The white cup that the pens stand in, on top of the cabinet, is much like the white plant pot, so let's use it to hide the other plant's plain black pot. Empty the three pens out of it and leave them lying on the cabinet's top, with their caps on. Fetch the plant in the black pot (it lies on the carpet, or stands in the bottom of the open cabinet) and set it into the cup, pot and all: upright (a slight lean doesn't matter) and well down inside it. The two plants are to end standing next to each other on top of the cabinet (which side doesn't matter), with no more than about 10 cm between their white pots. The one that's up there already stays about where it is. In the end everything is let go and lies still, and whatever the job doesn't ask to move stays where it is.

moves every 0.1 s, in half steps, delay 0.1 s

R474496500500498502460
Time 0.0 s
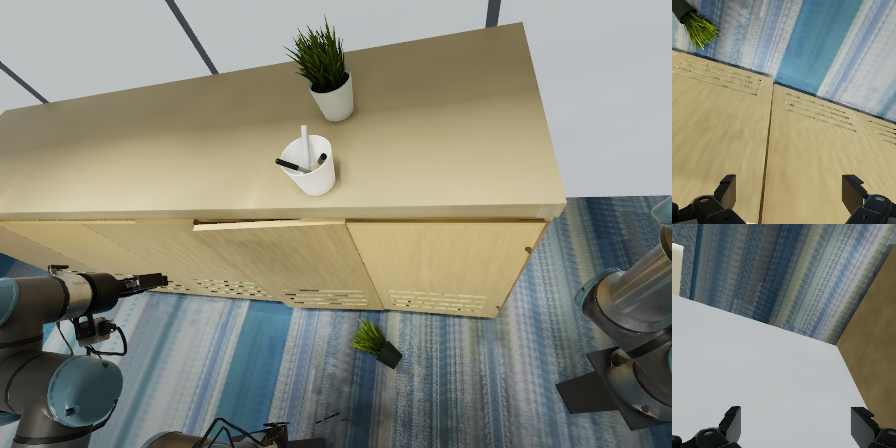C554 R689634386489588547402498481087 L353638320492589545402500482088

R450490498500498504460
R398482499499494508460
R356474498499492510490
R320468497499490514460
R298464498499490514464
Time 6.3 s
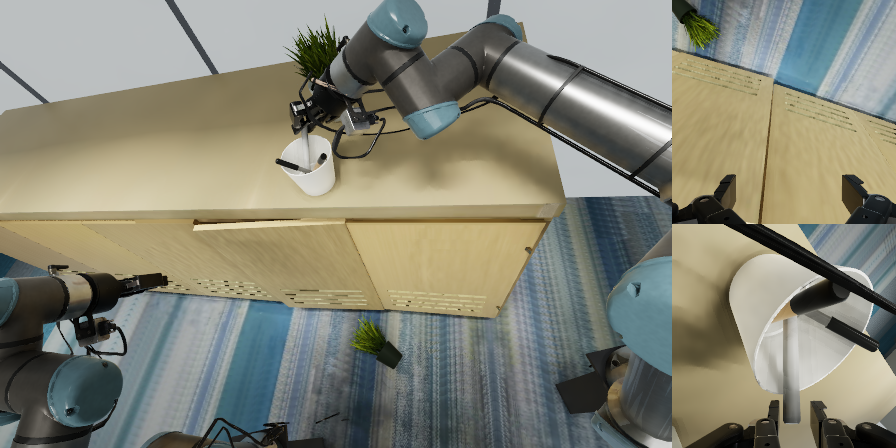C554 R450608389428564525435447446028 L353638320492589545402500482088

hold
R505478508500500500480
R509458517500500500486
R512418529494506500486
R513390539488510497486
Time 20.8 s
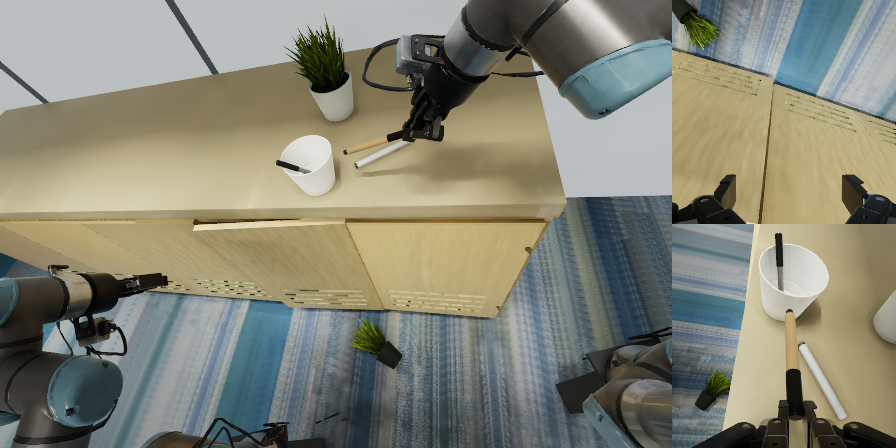C554 R510607363448583519513486598014 L353638320492589545402500482088

R554654498473504536490
R530648498486502521490
R516620499493500512490
R508592499
R504560498
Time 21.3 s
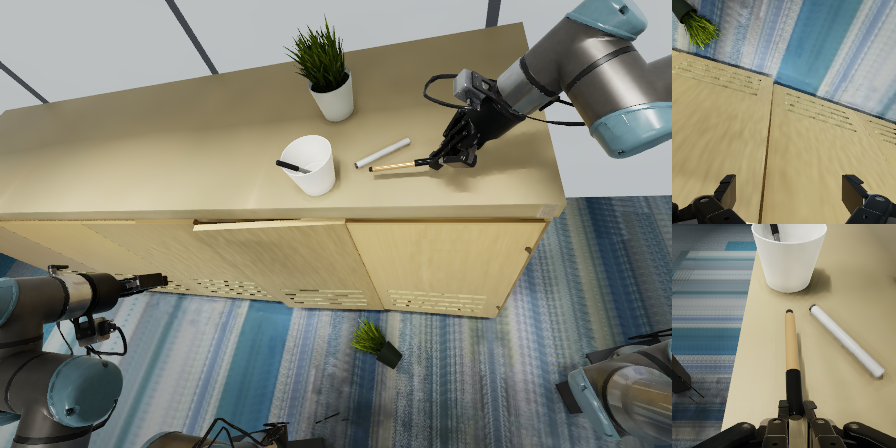C554 R516628363436576510516500599014 L353638320492589545402500482088

R502534498
R500516498
R500506498
hold
hold
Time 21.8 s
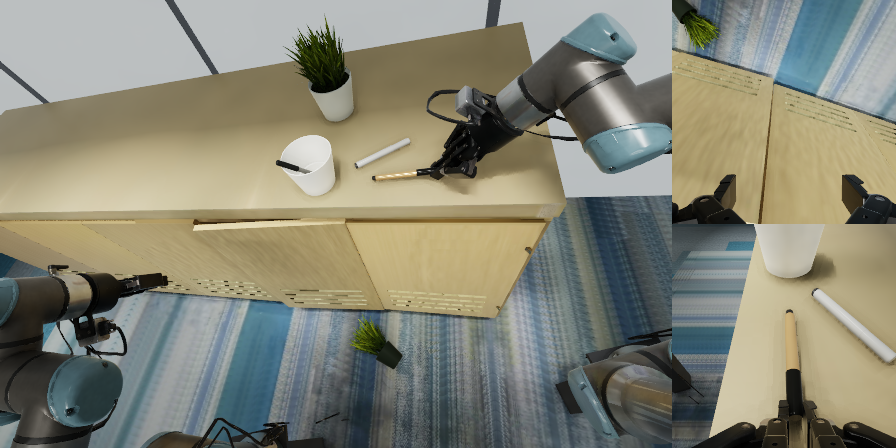C554 R517633363436576510516501599014 L353638320492589545402500482088

hold
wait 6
R500500500500502500514
R500500500500500500514
R500500500500500500514
R500500500500500500514
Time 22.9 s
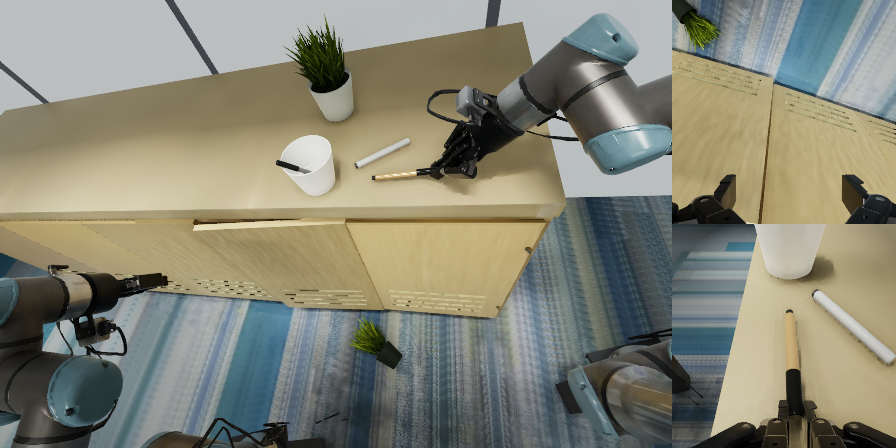C554 R517632363435576511516500599014 L353638320492589545402500482088

R506480498500500500514
R512458499
R502414498502494502500
R492378497504490504500
R442378502507484509500
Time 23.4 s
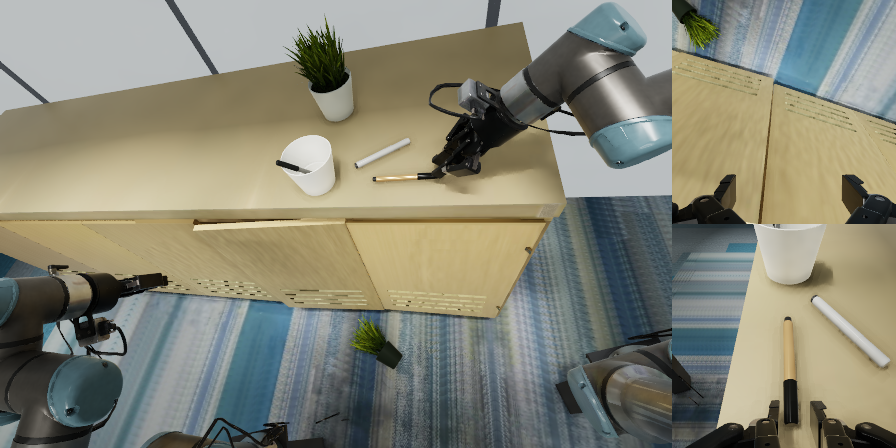C554 R517626363435575510515499599028 L353638320492589545402500482088

R395392509507482511500
R351416511509478511500
R320436515509478513500
R302448516509476513500
R294454517509476513500
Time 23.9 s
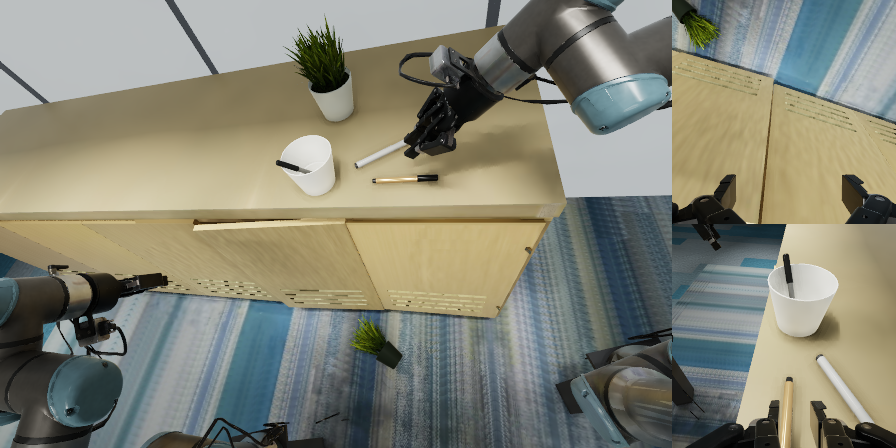C554 R499611365430571507505495600028 L353638320492589545402500482088

R292458515509476513500
R292462515509476513500
R310466514509480511500
R327470512507482511500
R363478510505486508500
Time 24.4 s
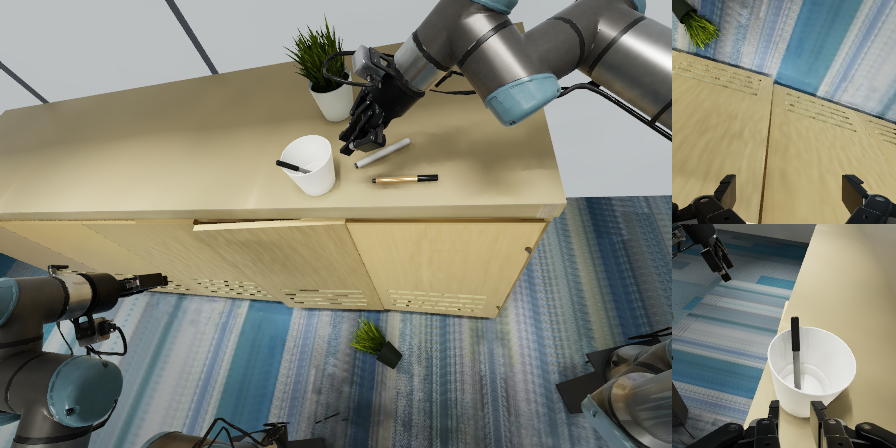C554 R469605368425566502494490599028 L353638320492589545402500482088

R393484508506488506500
R429490505504492504500
R456496503502494502500
R474498500
R486500499
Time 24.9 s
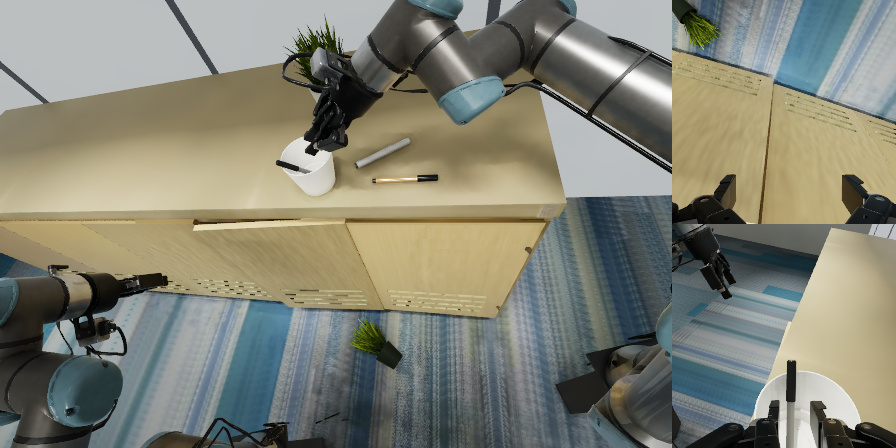C554 R457603369423564500489488599028 L353638320492589545402500482088

R492502499
R496502500
R496504500
R498504498
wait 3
R476504496
R452506495498502500500
R424512495
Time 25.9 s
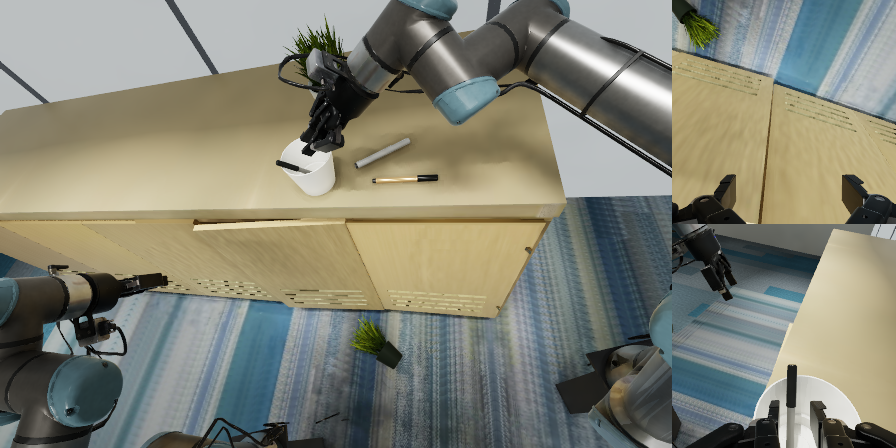C554 R455603368423564499489488599028 L353638320492589545402500482088

R402516495
R406524495
R416530498
R432532499
R446532500
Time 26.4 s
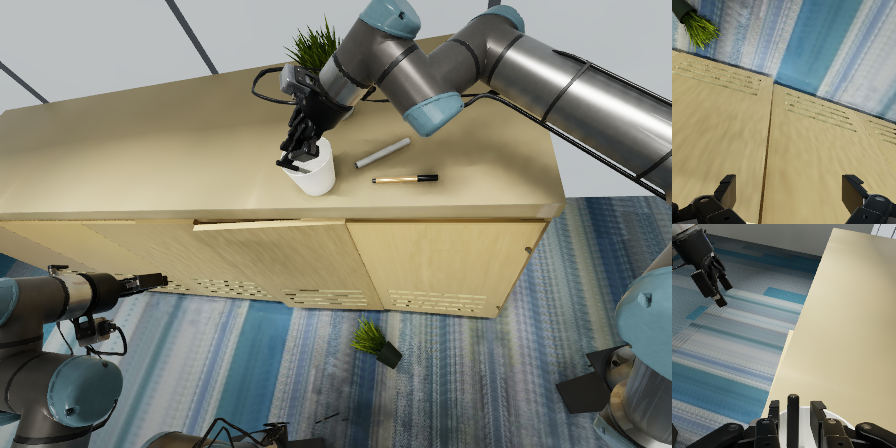C554 R442606368423564499489489599028 L353638320492589545402500482088

R464524499
R476516500
R488508501
R494504502
hold
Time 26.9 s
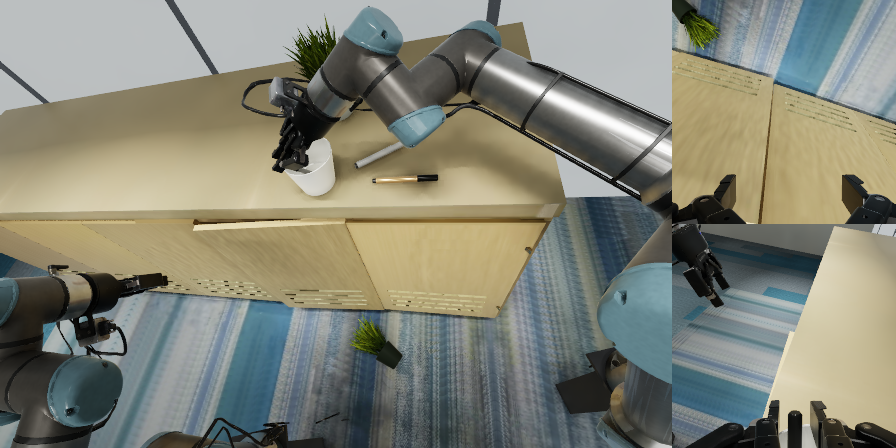C554 R438609367423564499489489599028 L353638320492589545402500482088

hold
hold
R498500502498502500472
R498500502498502500472
R498500500498502500472
hold
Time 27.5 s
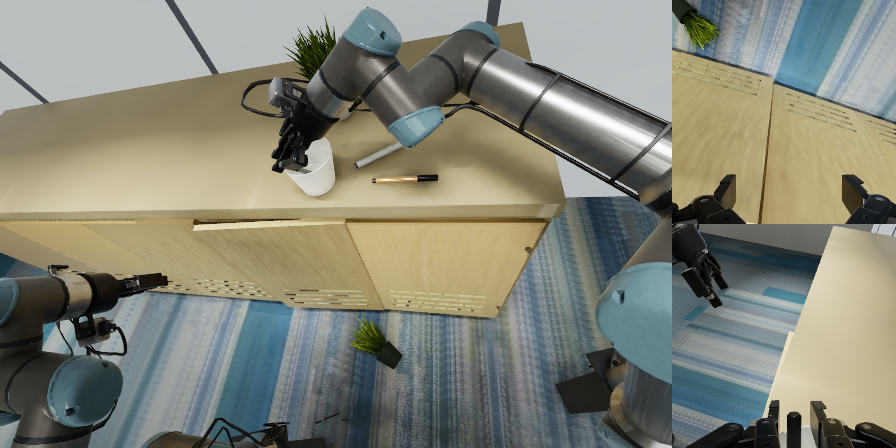C554 R437609368423564499490489599021 L353638320492589545402500482088

R490478497500500500480
R482458497500500500488
R470420494500500500488
R459390491500500500488
R459374489
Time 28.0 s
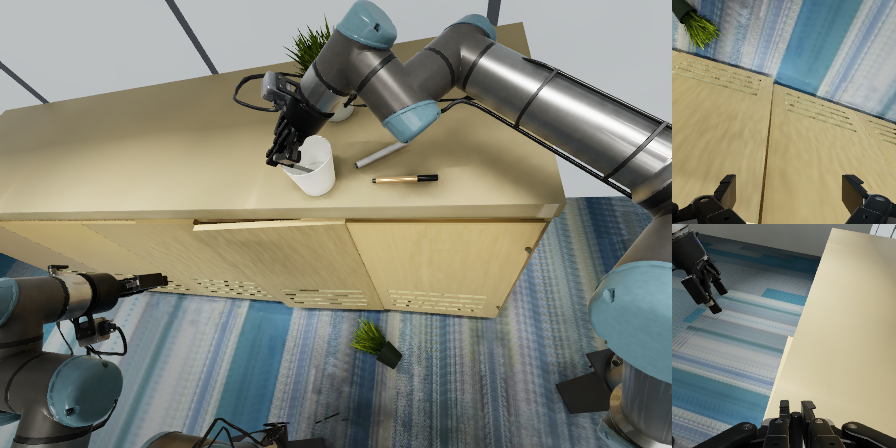C554 R435603367423564499490489599012 L353638320492589545402500482088

R461366489
R469386490
R479406490
R486438493
R492464495
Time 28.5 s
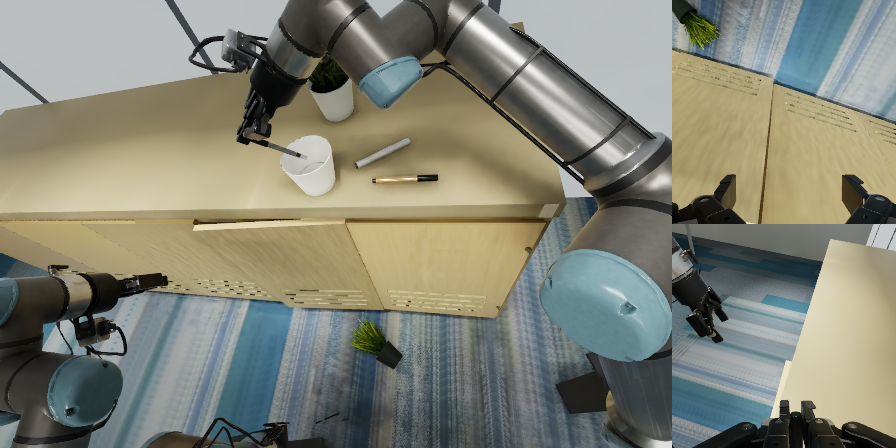C554 R429585366423564499490489599012 L353638320492589545402500482088

R496482498
R498492498
hold
hold
hold
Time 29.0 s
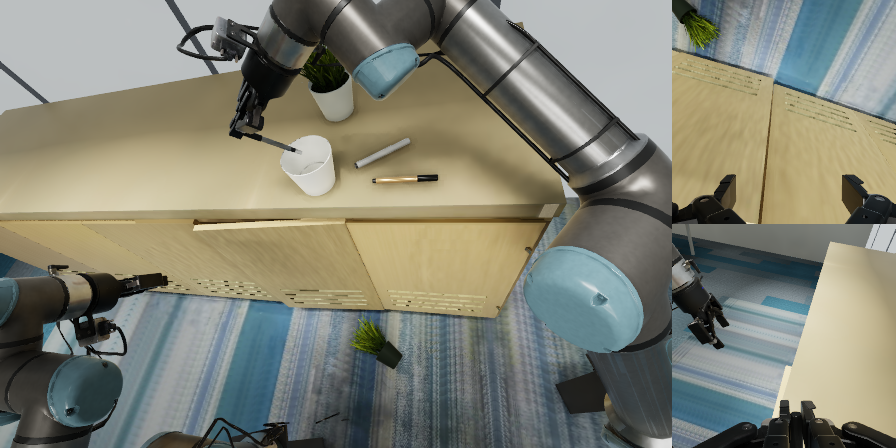C554 R429583366423564499490489599012 L353638320492589545402500482088

hold
hold
R526498504
R551494510
R601486517
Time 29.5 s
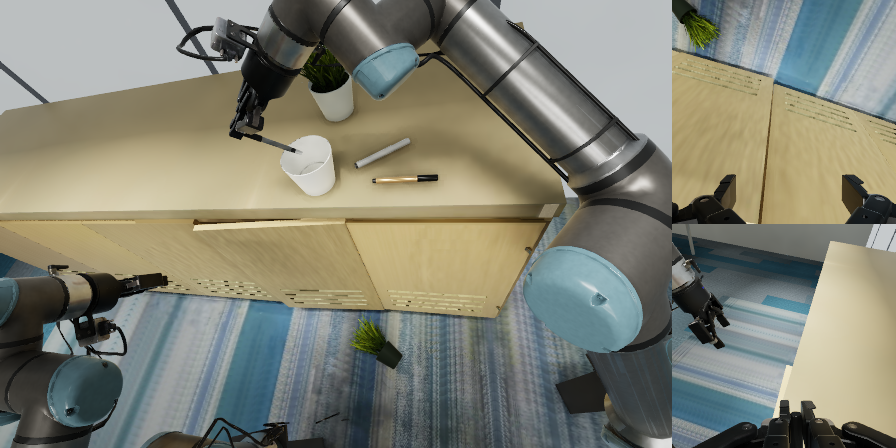C554 R430584366424564499490490599012 L353638320492589545402500482088

R645474522
R680476529500500498490
R704480531500502494490
R714504531497506482490
R718526532496510470490
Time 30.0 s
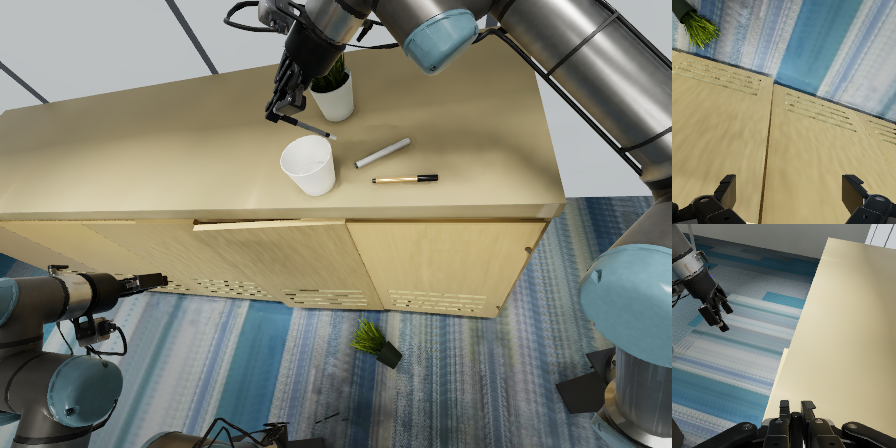C554 R454581370425566499490490599012 L353638320492589545402500482088

R712562529493518451490
R706590529491522435490
R693618526488528419490
R683638523486530409490
R675650523487532403490
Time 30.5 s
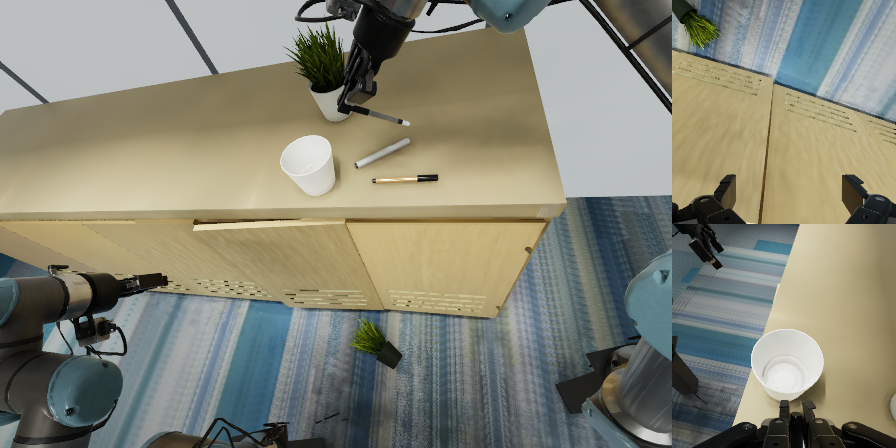C554 R484593375448586503499496600012 L353638320492589545402500482088

R669662522485534399490
R641670518488530411490
R617674514489524425490
R580662510494516449490
R550648506496510468490
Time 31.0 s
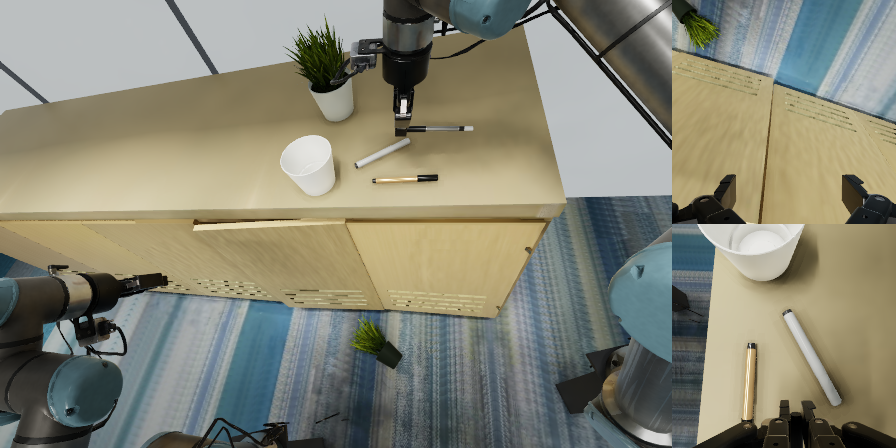C554 R505619378492600501514501599012 L353638320492589545402500482088

R526616502499506484490
R514588499501502492490
R506556498
R504532500
R502516500
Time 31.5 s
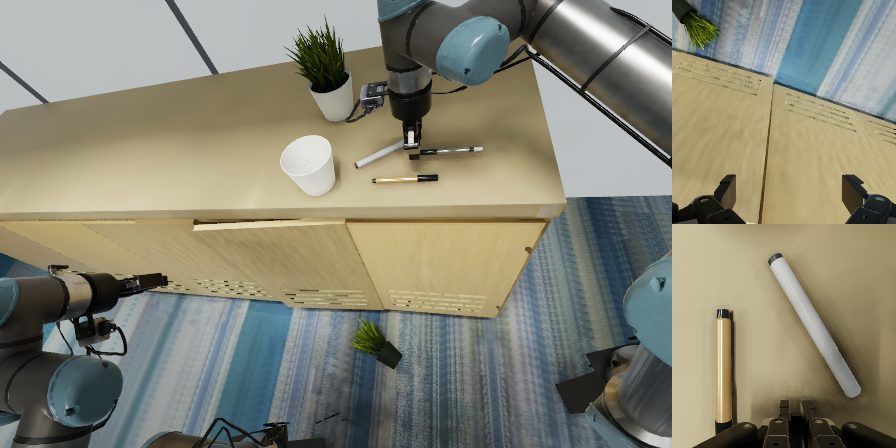C554 R509634378500600500516500599012 L353638320492589545402500482088

R500506500
hold
hold
hold
hold
R502498500500500502516
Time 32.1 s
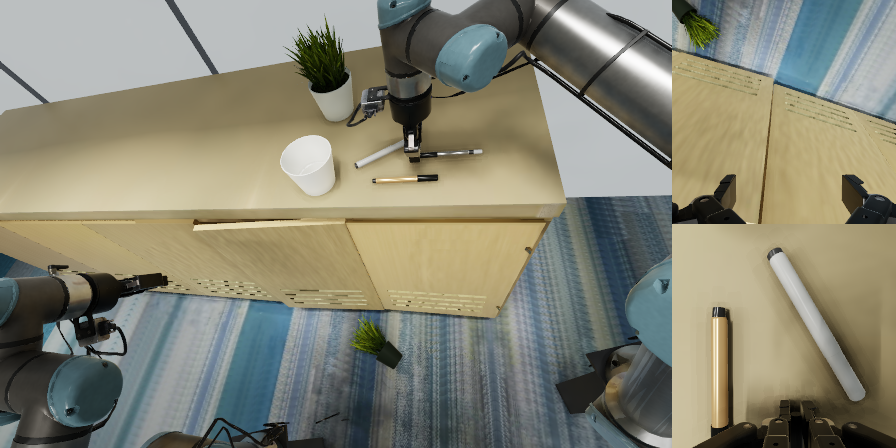C554 R509635378500600500516500599012 L353638320492589545402500482088

R502498500500500502516
R502498500500500500516
R502498500500500500516
R500474500502504502515
R500448500502508504500
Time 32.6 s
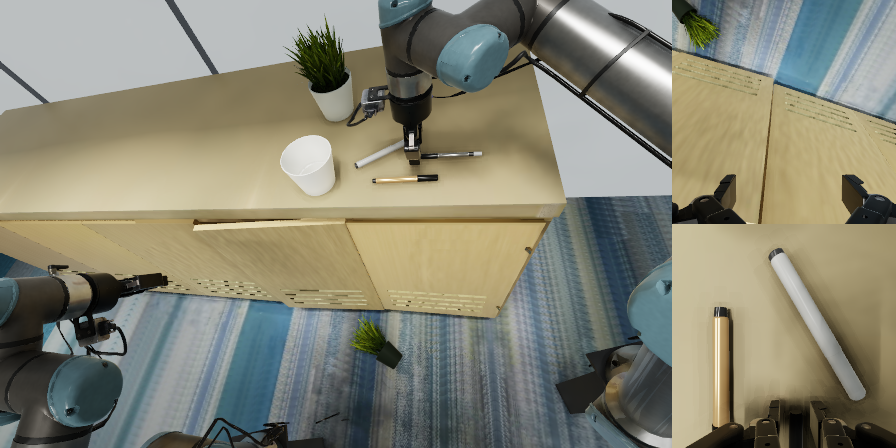C554 R509634378499600500516500599028 L353638320492589545402500482088

R480402499503524514508
R460364499506538525508
R418362496509558539508
R382370494510576551508
R350388491512586559505
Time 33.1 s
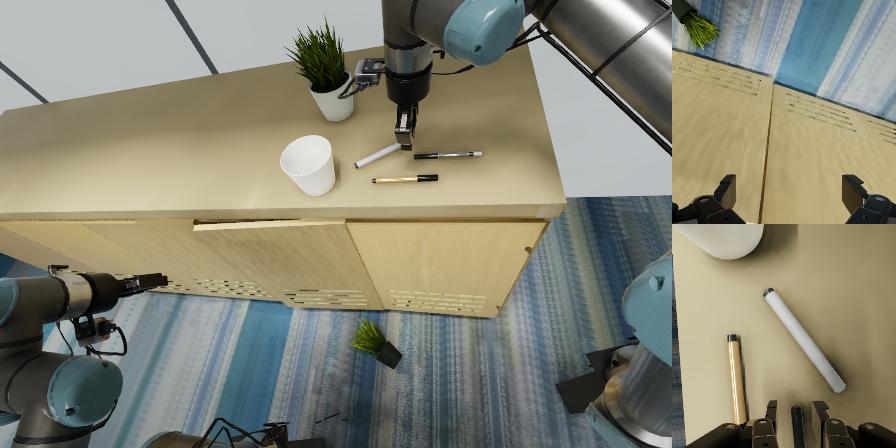C554 R503618378488599505534499594036 L353638320492589545402500482088

R330402490513594565500
R332412488514590563500
R338422488514586561500
R368438489510570551500
R396452491509556541500
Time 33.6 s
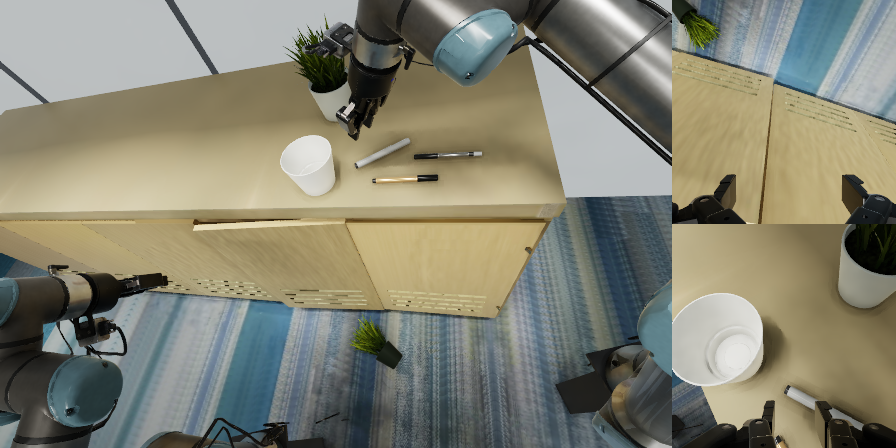C554 R478605377465590524571510569036 L353638320492589545402500482088

R432468493504536526500
R458480495503522516500
R478490498501512508500
R488498501500506504500
R494502502
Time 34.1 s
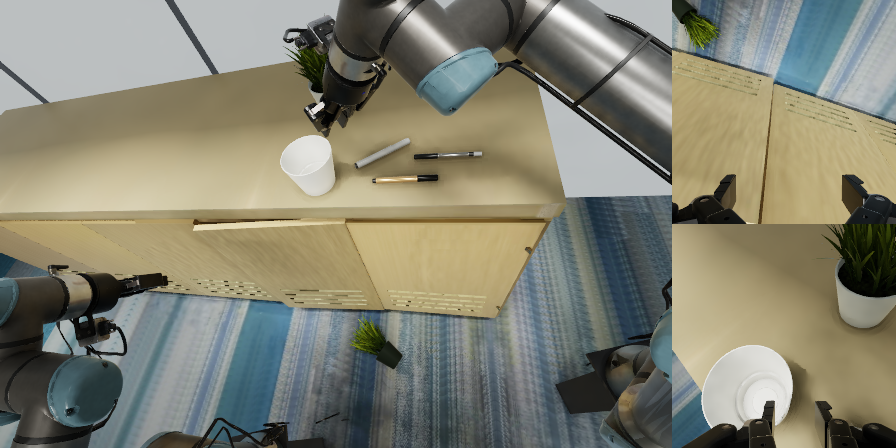C554 R470600375459585532580517558036 L353638320492589545402500482088

R496504502
R498504502
R498504502
R498504502
hold
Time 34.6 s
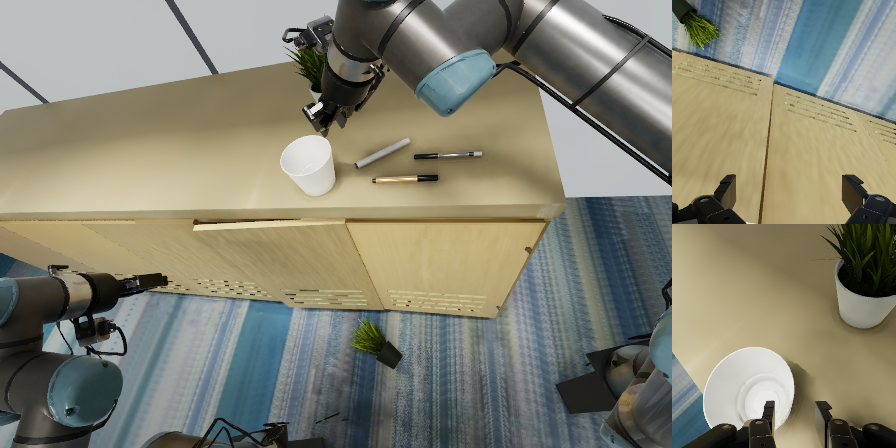C554 R470601376459585532580517557036 L353638320492589545402500482088

hold
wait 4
R491518507
R483536517
R474556524
R468572530
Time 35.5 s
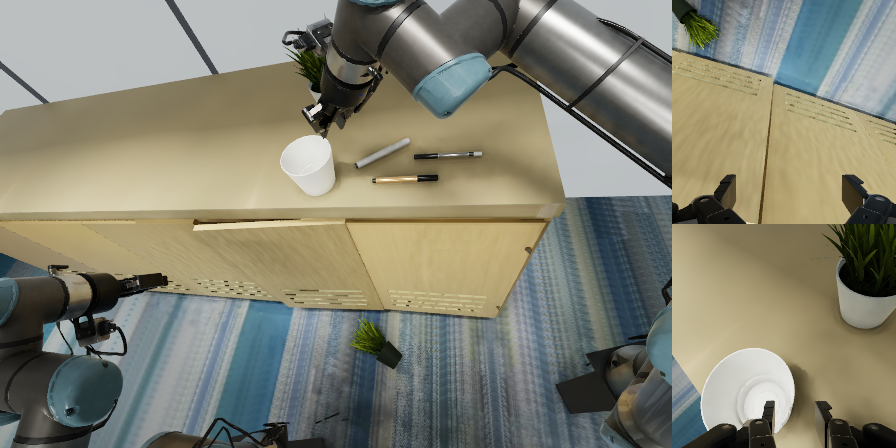C554 R468603377459585532580517557036 L353638320492589545402500482088

R466574530
R468572528
R470564524
R474556520
R481540515
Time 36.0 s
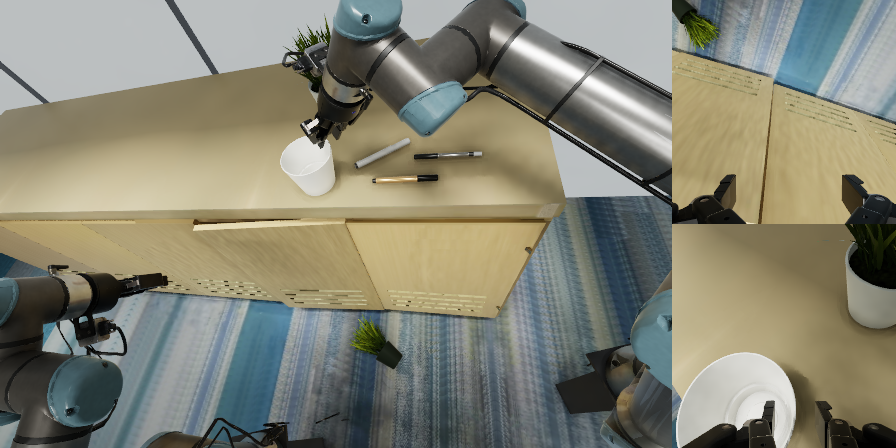C554 R464613381458585532580518557036 L353638320492589545402500482088

R489528509
R494516506
R498510502
R498506502
hold
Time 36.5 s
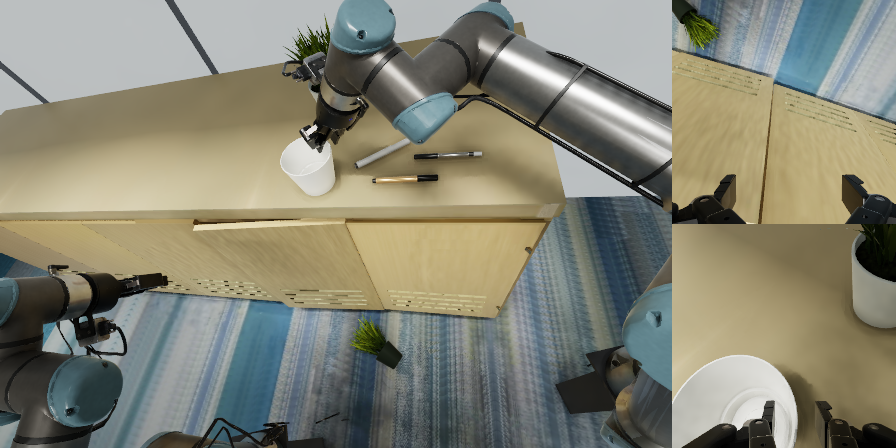C554 R462616382458585532580518557036 L353638320492589545402500482088

hold
hold
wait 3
R502500500500500500464
R502500500500500500464
R500500500500500500464
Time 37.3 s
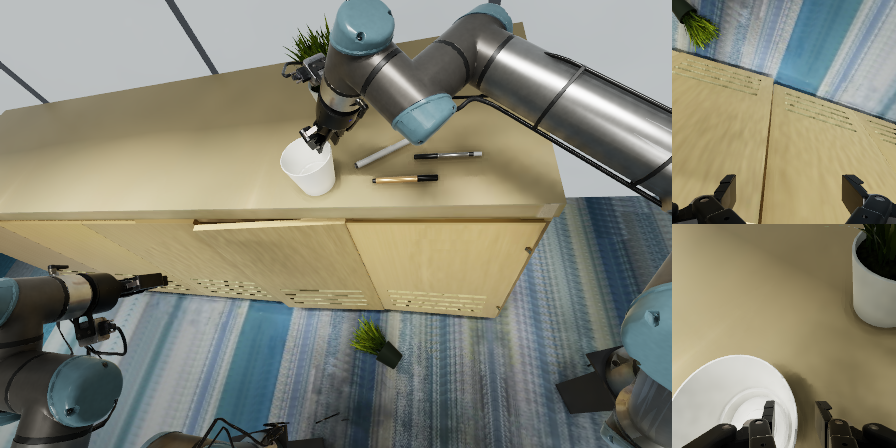C554 R462617382459585532580517557036 L353638320492589545402500482088

hold
R500500500500500500472
R500500500500500500487
R504480502500500500495
R506460504500500500495
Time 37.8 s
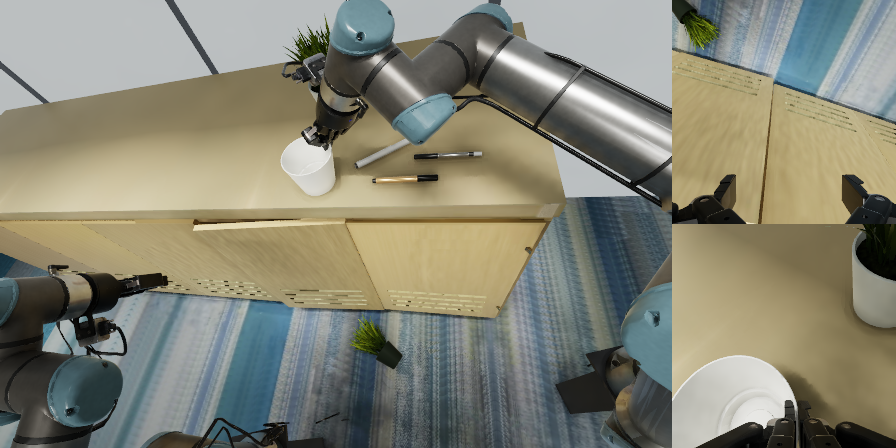C554 R462617382459585532580517557005 L353638320492589545402500482088

R508446505500500500495
R510440507
R508454507
R506468504
R504482502
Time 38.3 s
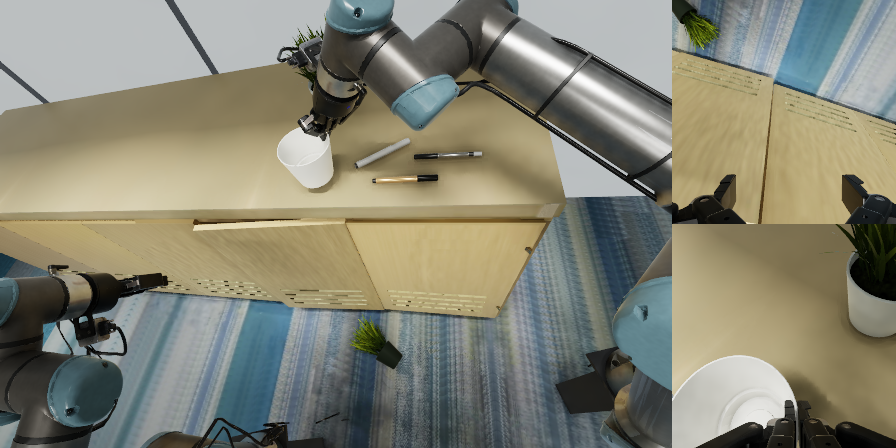C554 R463609383459585532580517557005 L353638320492589545402500482088

R504492502
R504496502
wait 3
R519500515
R534498531
R566498559
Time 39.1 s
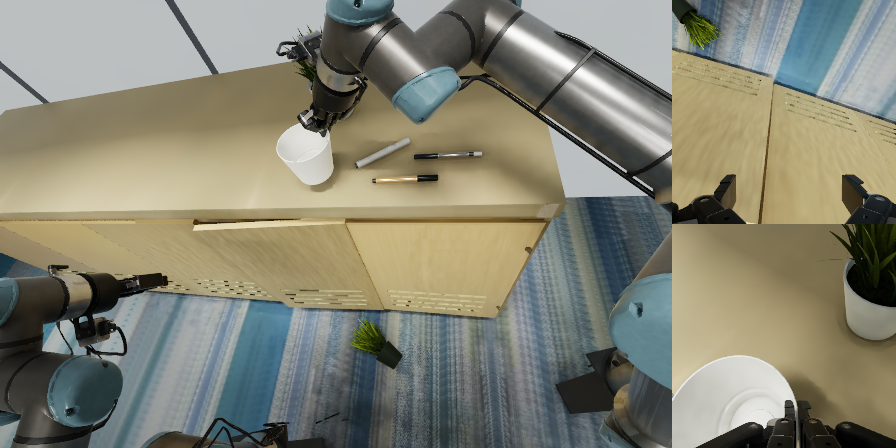C554 R464608384459585532580517557005 L353638320492589545402500482088

R592496583
R615496602
R628496615
R636496622
R639496626
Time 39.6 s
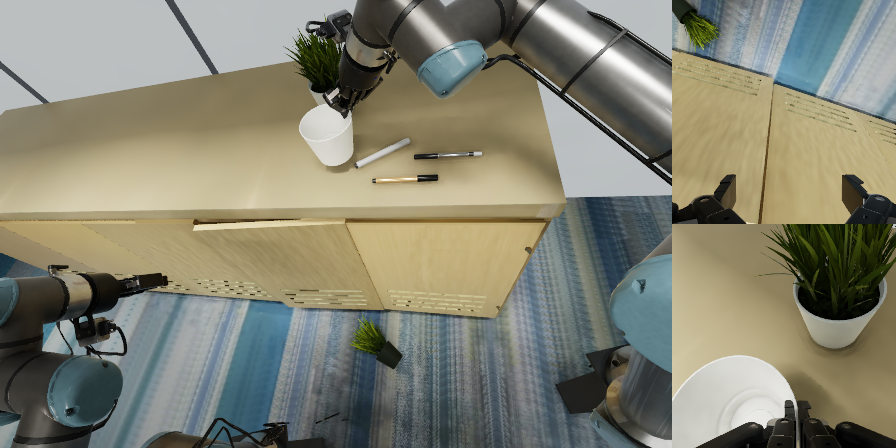C554 R479608399459585532580517557005 L353638320492589545402500482088

R639496626
R641496628
R637498624
R635504624
R607530598
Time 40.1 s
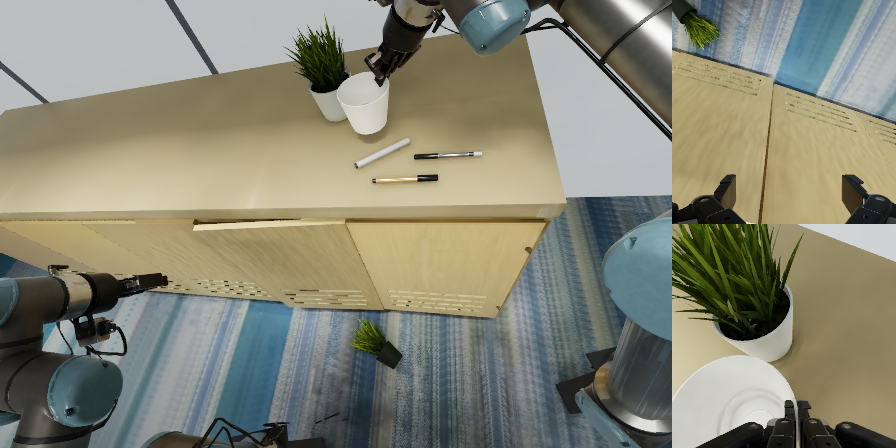C554 R500608418459585532580517557005 L353638320492589545402500482088

R579550572
R549556544
R526554524
R513536511
R508520505
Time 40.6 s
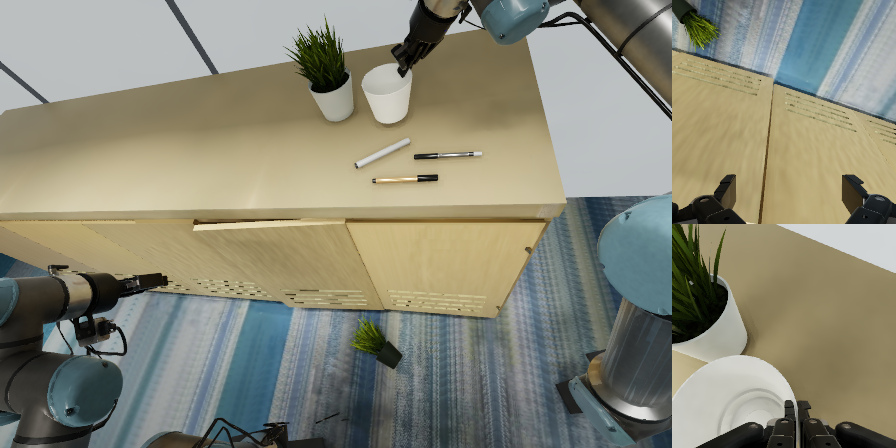C554 R509615427459585532580517557005 L353638320492589545402500482088

R504510502
hold
hold
hold
hold
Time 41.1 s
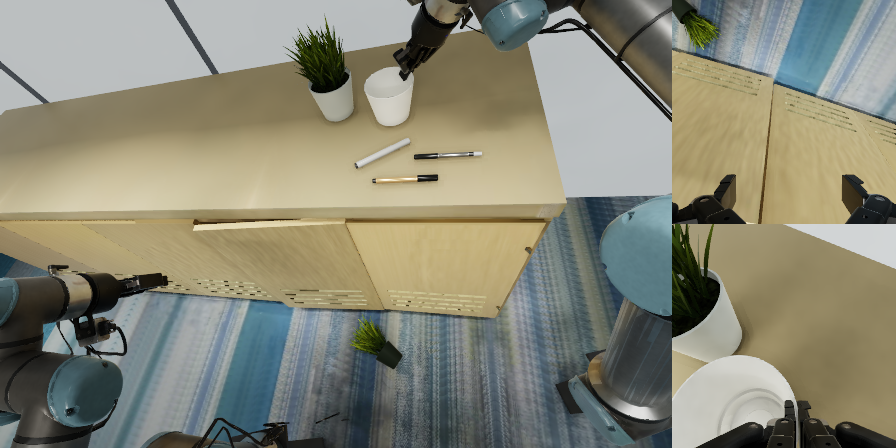C554 R509616427459585532580517557005 L353638320492589545402500482088

hold
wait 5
R500500500500500500531 L512522499498498498500
R500500500500500500531 L524542500496496498500
R500500498500500500531 L548584499492490495500
R500500498500500500531 L568620499488486493500
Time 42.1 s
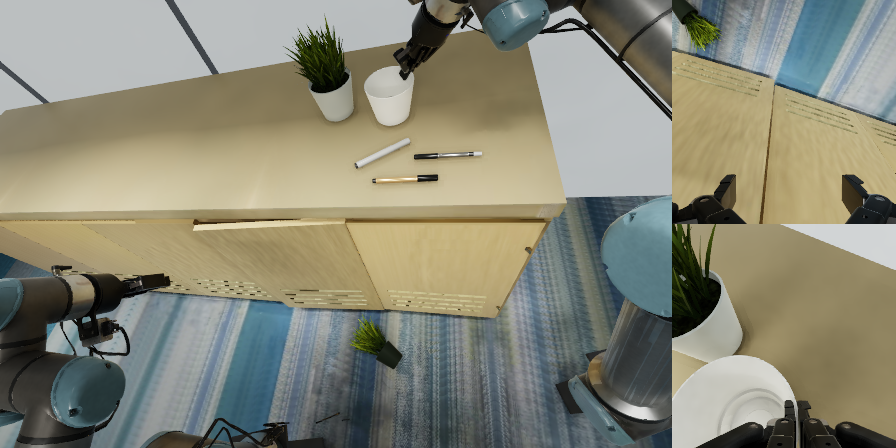C554 R510616427459585532580517557011 L354641320492589544402501481088

R509480493500500500526 L586650498485484491500
R517462485500500500510 L598670497483482491500
R542436473 L607682496483480491500
R565412461 L609688496481480491500
R602412449 L611690496481480491500
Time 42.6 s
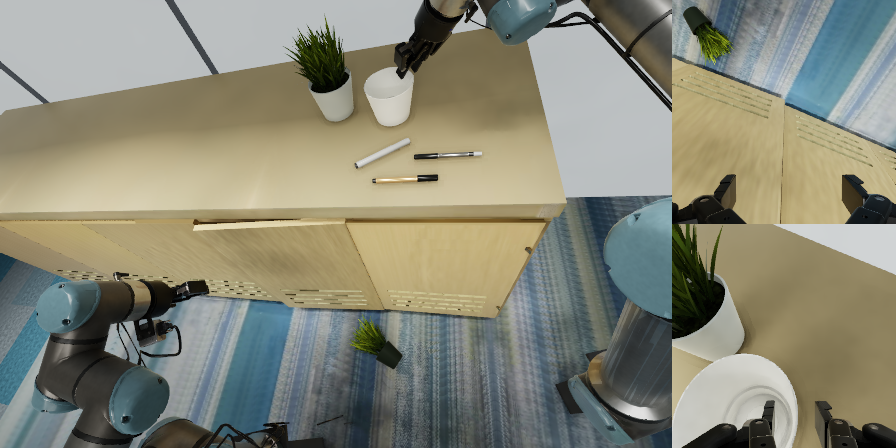C554 R512611425459585532580517557036 L368665320493593536404504472088

R635416439 L611692496481480489500
R661426433 L611692496481480489500
R677438431 L611694494481478489500
R684444429 L611694494481478489500
R686448429 L611694494481478489500
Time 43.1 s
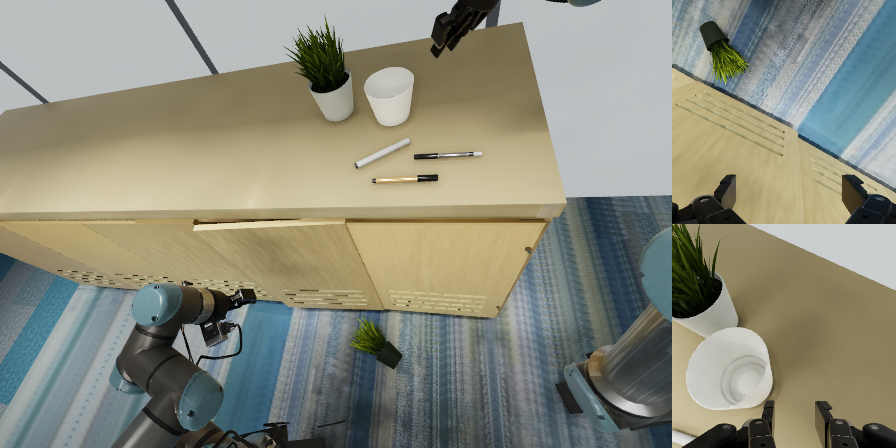C554 R535599416459585532580517557036 L385693320495597526408506461088

R671454434 L611694492481478489500
R657458441 L611694492481480489500
R624468453 L611692492481480491500
R597474463 L611692492481480491500
R562484474 L611692492481480491500
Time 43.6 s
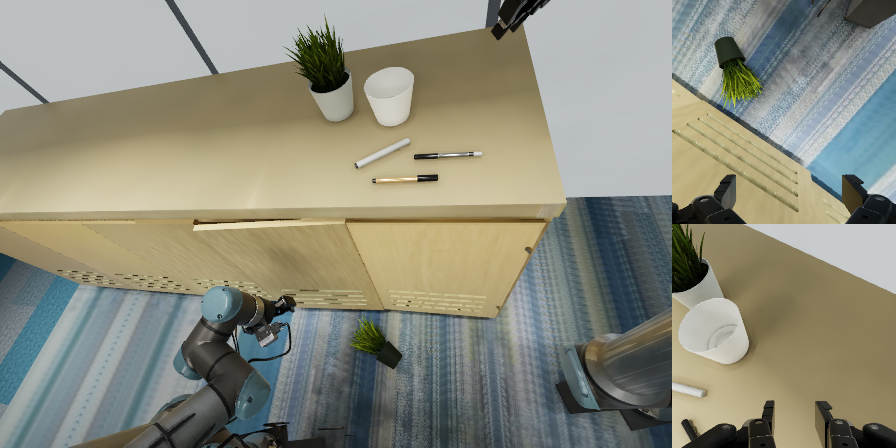C554 R558592407459585532580517557036 L402722320499599516413507451088

R537492485 L611692492481478489500
R519496491 L611694492481478489500
R508500497 L611694492481478489500
R504500498 L609694494481480489500
L611692494481480489500
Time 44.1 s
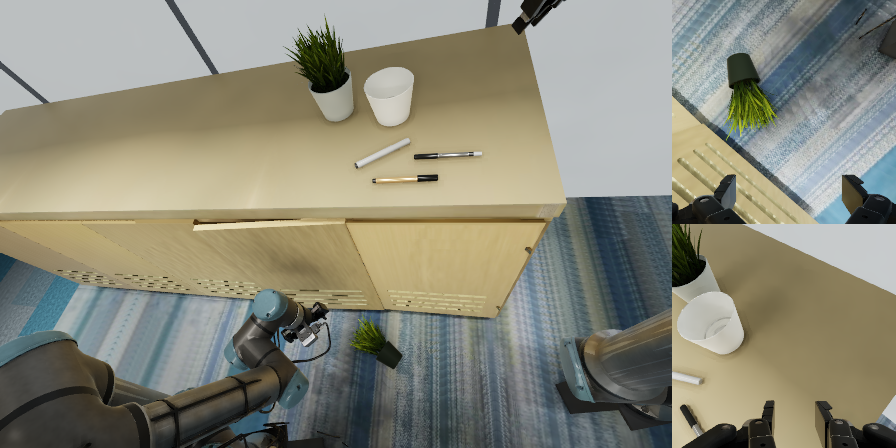C554 R563591405459585532580517557036 L419751319503600506420506441088

L611694494481480489500
L611694494481480489500
L611694494481478489500
L611694494481478489500
L611692494481480489500
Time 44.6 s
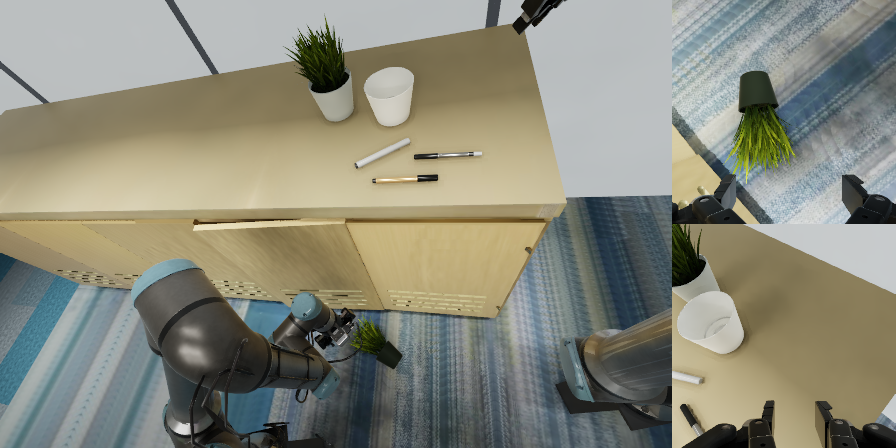C554 R563591405459585532580517557036 L435780319509600497427504432088

L611692494481480489500
L601674495481482491500
L591658494483484491500
L573628495486486493500
L556602496490488493500
